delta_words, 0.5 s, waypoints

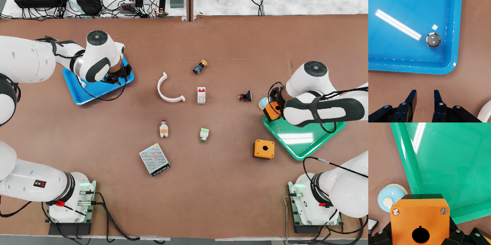R 398 968 414, 1 100 -2, 36 -3 -93, 72. L -327 953 574, -4 99 11, 84 -3 54, 30. Camera 1064, -2 94 35, 100 3 0

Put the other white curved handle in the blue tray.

R right 90 up 2 near 2 tipaway 1 ccw 8 tipleft 1 close 40 L right 97 down 3 near 13 tipnear 4 ccw 1 tipright 3 close 1
